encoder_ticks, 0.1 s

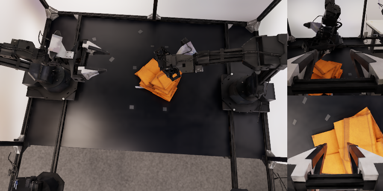R joints -1 14 8 -23 75 153, 84 -78 127, 37 -11 -92, -78 -58 -25, 35. L joints -2 -56 70 0 -15 0, -3 173 314, -3 -100 1, -100 3 0, 60. Camera -283 21 928, 26 1 -97, 6 -100 1
2034,2213,2143,1784,2901,3784,35,2030,1415,2839,2050,1880,2046,60

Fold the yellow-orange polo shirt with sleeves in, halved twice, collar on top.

2032,2214,2145,1786,2897,3780,34,2030,1415,2839,2050,1880,2046,60
